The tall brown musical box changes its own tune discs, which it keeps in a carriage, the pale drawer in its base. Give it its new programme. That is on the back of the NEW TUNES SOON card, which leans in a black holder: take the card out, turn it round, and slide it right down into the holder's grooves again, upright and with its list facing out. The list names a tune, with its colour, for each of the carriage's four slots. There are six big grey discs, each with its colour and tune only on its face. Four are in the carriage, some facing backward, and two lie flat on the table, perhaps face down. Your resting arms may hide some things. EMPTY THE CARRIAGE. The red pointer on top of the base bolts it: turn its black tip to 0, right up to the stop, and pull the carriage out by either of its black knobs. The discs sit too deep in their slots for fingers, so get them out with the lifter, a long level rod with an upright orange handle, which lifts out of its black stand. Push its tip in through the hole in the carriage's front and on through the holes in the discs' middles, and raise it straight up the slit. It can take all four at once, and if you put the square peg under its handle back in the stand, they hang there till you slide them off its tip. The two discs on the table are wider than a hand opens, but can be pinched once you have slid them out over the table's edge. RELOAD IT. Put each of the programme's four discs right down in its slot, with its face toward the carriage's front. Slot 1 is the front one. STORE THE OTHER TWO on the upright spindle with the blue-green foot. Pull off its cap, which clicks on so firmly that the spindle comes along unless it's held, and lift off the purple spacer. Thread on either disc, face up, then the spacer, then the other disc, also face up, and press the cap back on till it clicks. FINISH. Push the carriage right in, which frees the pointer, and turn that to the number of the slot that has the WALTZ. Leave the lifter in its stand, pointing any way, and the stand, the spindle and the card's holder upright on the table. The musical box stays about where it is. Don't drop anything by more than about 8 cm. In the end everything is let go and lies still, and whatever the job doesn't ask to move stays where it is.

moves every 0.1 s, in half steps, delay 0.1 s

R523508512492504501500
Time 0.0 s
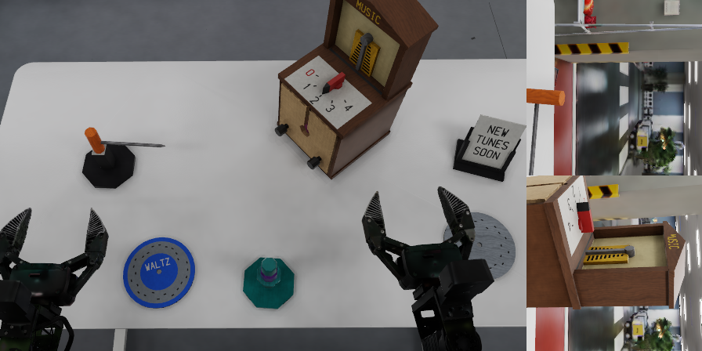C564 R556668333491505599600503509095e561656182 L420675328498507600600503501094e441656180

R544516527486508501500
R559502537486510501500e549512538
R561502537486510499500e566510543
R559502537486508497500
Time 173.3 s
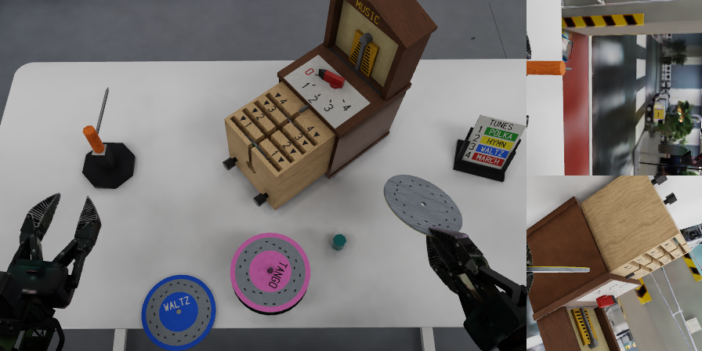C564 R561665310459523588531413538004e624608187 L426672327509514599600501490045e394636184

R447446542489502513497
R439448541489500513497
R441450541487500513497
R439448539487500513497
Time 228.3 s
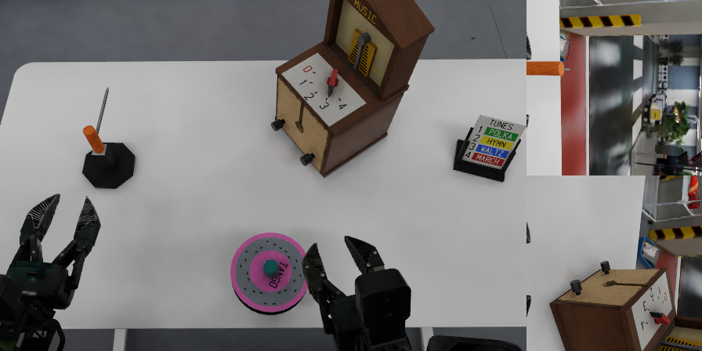C564 R525666305483549585598499520041e616635221 L426672326509513599600500491046e374615212

hold
hold
hold
hold
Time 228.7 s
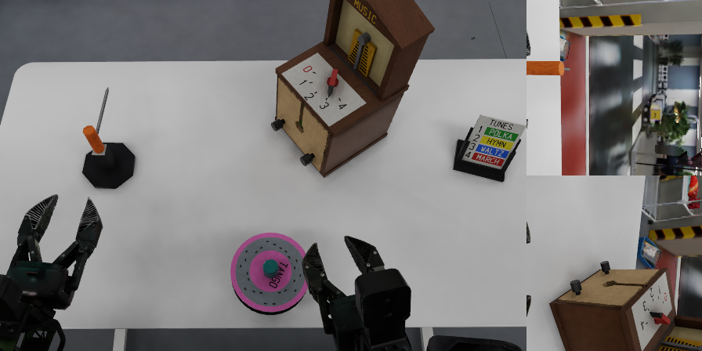C564 R525666305483549585598499520041e616635221 L426672326509513599600501491050e374616212

hold
hold
hold
hold
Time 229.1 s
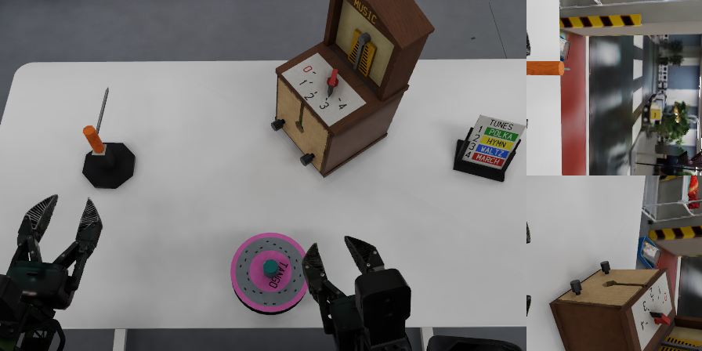C564 R525666305483549585598499520041e616635221 L426672326509513599600501491050e374616212

hold
hold
hold
hold
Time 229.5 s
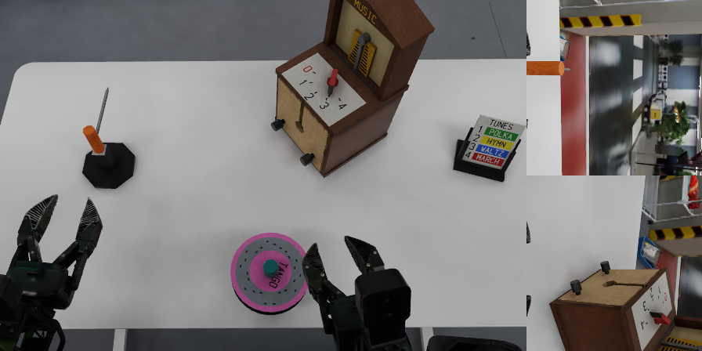C564 R525666305483549585598499520041e616635221 L426672326509513599600501491050e374616212

hold
hold
hold
hold
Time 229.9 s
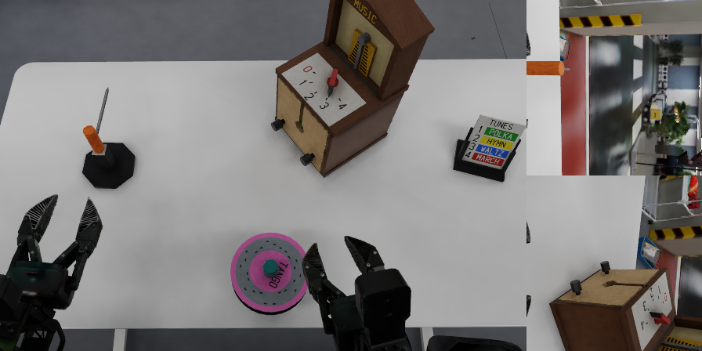C564 R525666305483549585598499520041e616635221 L426672326509513599600501491050e374616212

done
